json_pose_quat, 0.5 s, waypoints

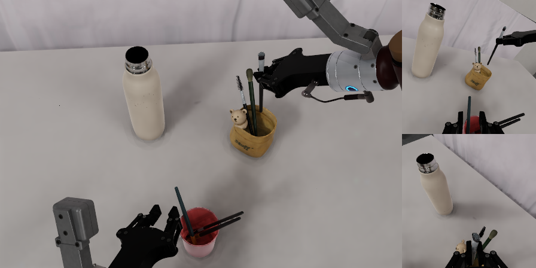R 641 -81 195, 49 61 -62, 77 -64 -3, 6. L 437 88 142, 83 -46 -33, -34 -87 37, 24. Camera 168 60 782, 53 -5 -85, -9 -100 0
{"right": {"position": [0.641, -0.081, 0.195], "rotation": [0.195, -0.817, -0.375, -0.391], "gripper": 0.006}, "left": {"position": [0.437, 0.088, 0.142], "rotation": [0.256, 0.813, -0.042, 0.521], "gripper": 0.024}}

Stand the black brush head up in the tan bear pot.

{"right": {"position": [0.639, -0.085, 0.161], "rotation": [0.186, -0.815, -0.388, -0.388], "gripper": 0.000}, "left": {"position": [0.453, 0.078, 0.132], "rotation": [0.248, 0.818, -0.047, 0.517], "gripper": 0.025}}
